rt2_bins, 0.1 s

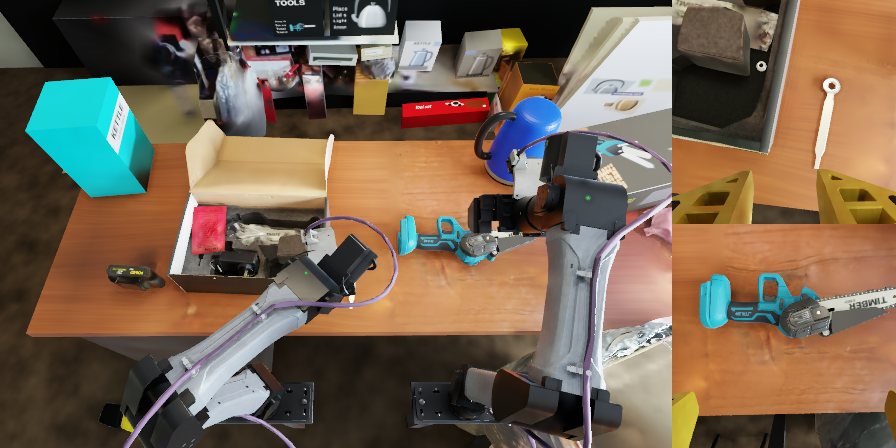R 276 -256 305, 45 1 -89, -2 -100 -2, 93. L 224 73 170, 52 4 -86, 15 -99 5, 28. Camera -83 35 923, 49 2 -87, 0 -100 -2

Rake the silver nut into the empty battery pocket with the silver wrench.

0 128 128 128 128 128 128 0 125 117 118 133 124 117 180
